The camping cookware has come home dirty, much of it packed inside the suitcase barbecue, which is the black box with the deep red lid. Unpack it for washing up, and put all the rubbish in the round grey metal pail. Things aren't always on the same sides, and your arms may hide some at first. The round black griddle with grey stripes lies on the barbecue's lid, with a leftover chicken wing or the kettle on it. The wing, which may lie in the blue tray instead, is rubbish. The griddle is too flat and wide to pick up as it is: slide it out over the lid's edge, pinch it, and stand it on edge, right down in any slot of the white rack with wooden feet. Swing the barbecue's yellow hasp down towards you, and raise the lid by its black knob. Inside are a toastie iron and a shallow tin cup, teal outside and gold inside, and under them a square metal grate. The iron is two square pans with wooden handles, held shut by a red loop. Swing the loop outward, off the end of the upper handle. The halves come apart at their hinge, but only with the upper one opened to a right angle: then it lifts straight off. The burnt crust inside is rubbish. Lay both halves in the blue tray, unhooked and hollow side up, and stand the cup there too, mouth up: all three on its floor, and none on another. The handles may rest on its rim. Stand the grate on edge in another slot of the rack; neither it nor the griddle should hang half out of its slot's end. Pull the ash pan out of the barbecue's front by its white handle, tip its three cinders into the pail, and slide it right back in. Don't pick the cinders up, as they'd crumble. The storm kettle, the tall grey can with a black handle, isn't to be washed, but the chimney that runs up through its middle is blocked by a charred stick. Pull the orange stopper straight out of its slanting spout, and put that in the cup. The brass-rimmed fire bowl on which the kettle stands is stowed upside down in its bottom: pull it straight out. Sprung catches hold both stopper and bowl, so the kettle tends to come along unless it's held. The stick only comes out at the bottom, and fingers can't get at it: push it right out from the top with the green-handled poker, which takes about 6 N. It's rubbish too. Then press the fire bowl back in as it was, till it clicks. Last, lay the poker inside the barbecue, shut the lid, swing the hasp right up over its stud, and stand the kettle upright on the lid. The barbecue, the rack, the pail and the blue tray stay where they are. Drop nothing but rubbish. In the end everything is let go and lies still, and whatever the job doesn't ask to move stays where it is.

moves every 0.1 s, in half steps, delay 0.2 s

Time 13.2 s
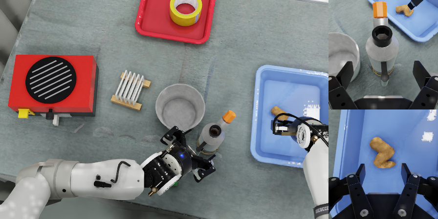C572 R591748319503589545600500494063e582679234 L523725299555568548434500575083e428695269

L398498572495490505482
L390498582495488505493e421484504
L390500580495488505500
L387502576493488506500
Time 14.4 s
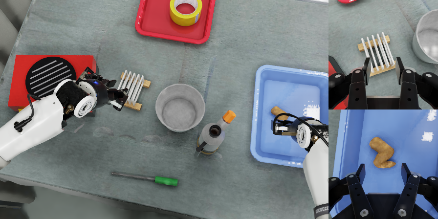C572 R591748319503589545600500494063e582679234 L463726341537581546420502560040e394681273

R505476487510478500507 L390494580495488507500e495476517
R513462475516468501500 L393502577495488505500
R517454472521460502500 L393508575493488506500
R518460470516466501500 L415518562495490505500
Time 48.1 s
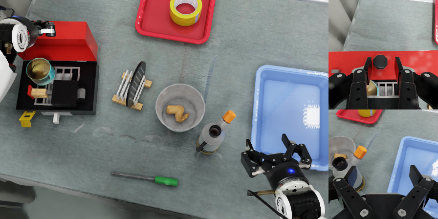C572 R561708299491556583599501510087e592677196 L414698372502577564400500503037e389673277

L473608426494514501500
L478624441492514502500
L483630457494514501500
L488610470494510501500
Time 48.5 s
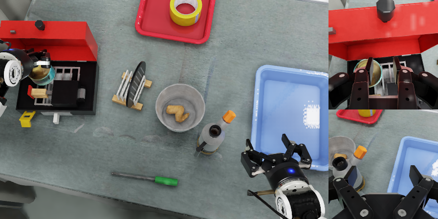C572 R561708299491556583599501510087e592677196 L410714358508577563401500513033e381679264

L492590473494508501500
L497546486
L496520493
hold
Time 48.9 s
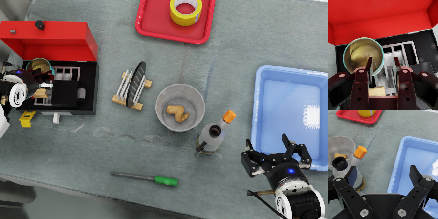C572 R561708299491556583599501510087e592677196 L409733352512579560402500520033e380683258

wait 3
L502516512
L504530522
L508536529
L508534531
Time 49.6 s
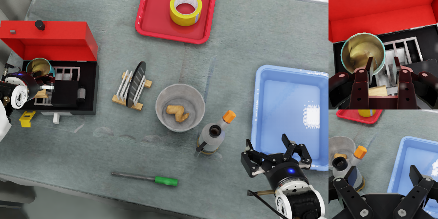C572 R561708299491556583599501510087e592677196 L408737353512579560402500520033e382684259

L506520521
L504508511
L501502506500500500467
L503500504500500500467
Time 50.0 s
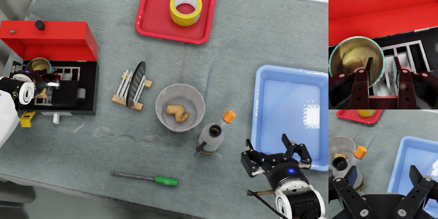C572 R561708299491556583599501510087e592677196 L409743358512579560402500520033e387686263

L500498502500500500480
L500500500500500500494
L500500500500500500494
L500500500500500500494
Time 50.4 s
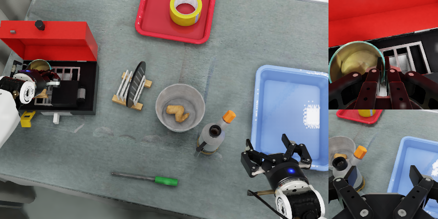C572 R561708299491556583599501510087e592677196 L410743358512579560402500520007e387686264

L499474496
L498446490
L506426480502502500494
L517422472502504500494
L554434454500510500494
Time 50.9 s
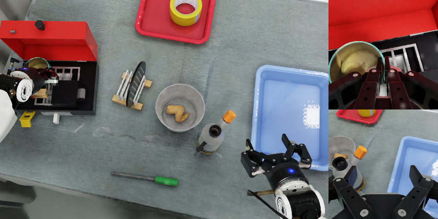C572 R561708299491556583599501510087e592677196 L410736357512580559402500520007e385684262

L584448440500516500494
L606476429500518500494
L607496425500518500494
L614506421500518500494
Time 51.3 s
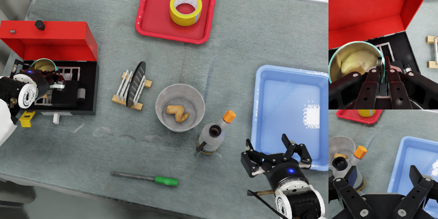C572 R561708299491556583599501510087e592677196 L423723347517579559404500528007e381683259

L613504424500518500494
L617502423500518498494
L615500423500518498494
L617500423498518498494
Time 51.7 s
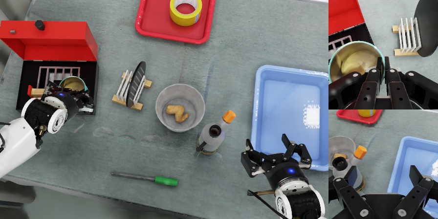C572 R561708299491556583599501510087e592677196 L448723330524579556409499540007e387689257

L616498427500518498494e563538499
L618496427501518496494e569536500
L617500423499518496494
L615500423498518498494
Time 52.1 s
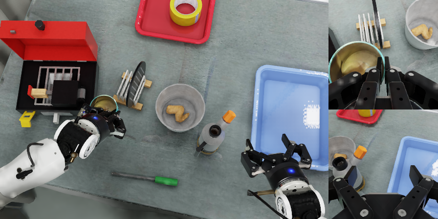C572 R561708299491556583599501510087e592677196 L468723317529579553413499550007e396695258

L618498427500518498494
L610524430500518498494
L601552434500520498494
L575588448498518498494
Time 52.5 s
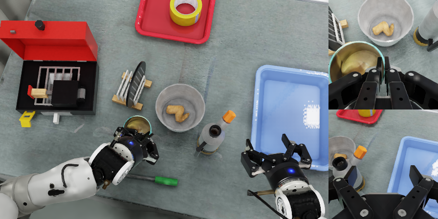C572 R561708299491556583599501510087e592677196 L490725302536579549420499560007e410700257

L553612459498518500494
L530604469496514503494
L523584475496510501494
L512544487
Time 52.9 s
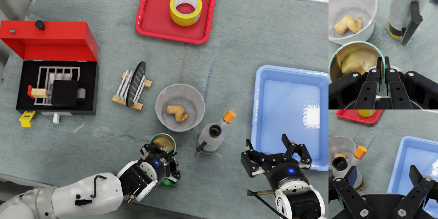C572 R561708299491556583599501510087e592677196 L505744292543579543430499571007e419705251

L502516491
hold
hold
L502522500
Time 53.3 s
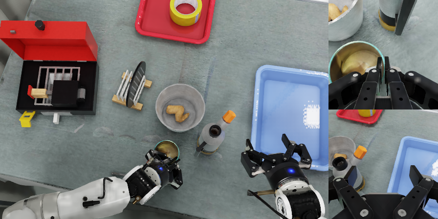C572 R561708299491556583599501510087e592677196 L507750291544579542431500572007e420706249

L502544502
L498538498
L498518498
L500506500500500500520
L500502502500500500520
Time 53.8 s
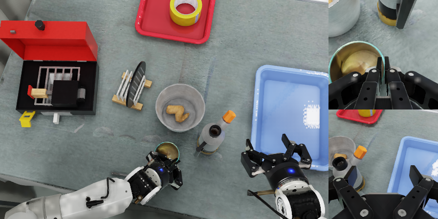C572 R561708299491556583599501510087e592677196 L507756291544579542431500573007e421706248

L500500500500500500516
hold
L486478491
L473458479
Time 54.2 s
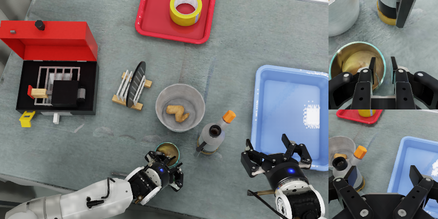C572 R561708299491556583599501510087e592677196 L507756291544579542431500573025e420706248

L439450500503506504482
L411452524504512507482
L387454556507516513489
L384456569507518513500
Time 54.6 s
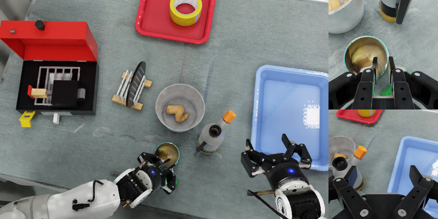C572 R561708299491556583599501510087e592677196 L499748289545580540434499575014e412704249

L377462576509518513500
L377464576509518513500
L375474575509518514500
L375478577509516514500e425432511
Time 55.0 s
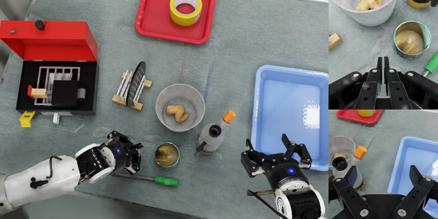C572 R561708299491556583599501510087e592677196 L474740302544583536448491585006e391692257

L373486575507516515500e434436505
L373488575507516513500
L373488575507516513500
L373486575507516515500
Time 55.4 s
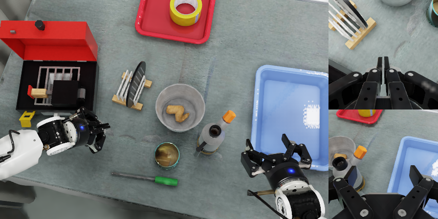C572 R561708299491556583599501510087e592677196 L453737315542584534460484590006e378680259

L373484575509516514500
L375484577509516513500
L376486574507516513500
L378486572507516513500
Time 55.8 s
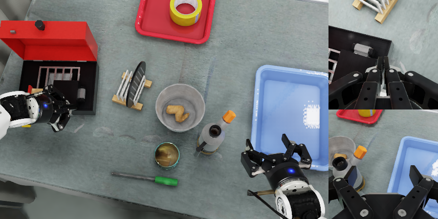C572 R561708299491556583599501510087e592677196 L428736328539586532475477594006e371669262

L400486561506514511500e503438546
L417484554504510509500
L452482536506506507500
L484484520
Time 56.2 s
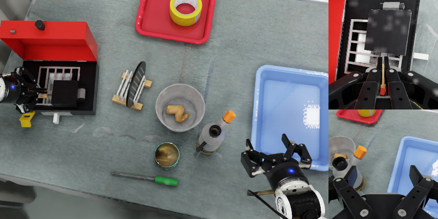C572 R561708299491556583599501510087e592677196 L406735340537588529488473596006e371661268

L501496504
hold
hold
L496512501
